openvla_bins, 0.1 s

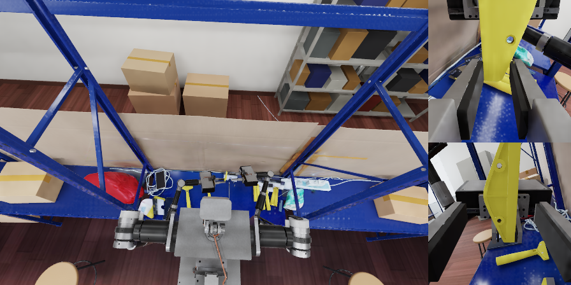R 126 239 1267, -98 3 -22, -19 -62 76, 42. L 65 270 1285, 97 -1 24, 20 63 -76, 16. Camera 1464, 2 -53 -85

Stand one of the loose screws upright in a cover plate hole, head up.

126 130 129 133 132 123 133 128 128 128 128 128 128 35
